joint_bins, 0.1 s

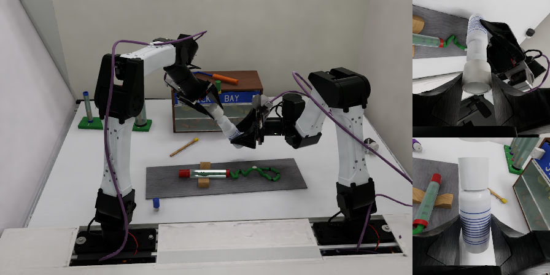R joints 19 113 43 67 -65 -18, 342 -29 99, 10 99 -3, 97 -9 24, 42. L joints -26 104 97 -57 23 -65, 331 37 195, 17 -53 -83, 51 -68 53, 39. Camera -765 120 822, 83 -5 -55, -5 -100 0

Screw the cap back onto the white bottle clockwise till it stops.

128 128 128 128 128 128 0 128 128 128 128 128 128 0
